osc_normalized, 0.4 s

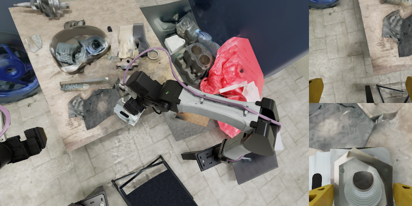R 336 -2 117, 39 29 -87, 60 -80 0, 64. L 274 353 228, 48 -1 -88, -2 -100 1, 92. Camera 124 85 732, 26 -25 -93, -34 -93 16

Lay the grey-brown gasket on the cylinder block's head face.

[-0.002, 0.002, 0.002, 0.000, -0.004, 0.001, -0.32, 0.000, 0.000, 0.000, 0.000, 0.000, 0.000, -0.95]
